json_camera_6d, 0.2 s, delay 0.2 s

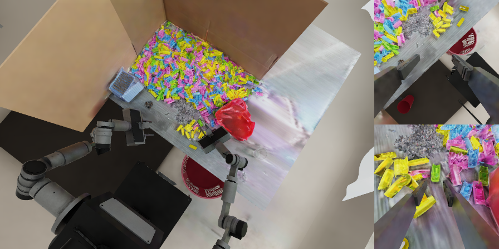R 96 19 1224, -34 -46 82, 84 -54 5, 31. L -184 21 1062, 40 7 91, 17 97 -16, 60. Camera 1232, 0 -16 -99
{"right": {"position": [0.096, 0.019, 1.224], "rotation": [-0.419, -0.709, -0.567, 0.842, -0.537, 0.048], "gripper": 0.031}, "left": {"position": [-0.184, 0.021, 1.062], "rotation": [0.898, -0.222, -0.380, 0.175, 0.972, -0.156], "gripper": 0.060}}

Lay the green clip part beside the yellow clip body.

{"right": {"position": [0.095, 0.018, 1.229], "rotation": [-0.417, -0.712, -0.565, 0.845, -0.533, 0.048], "gripper": 0.030}, "left": {"position": [-0.184, 0.021, 1.062], "rotation": [0.898, -0.223, -0.380, 0.175, 0.972, -0.156], "gripper": 0.060}}
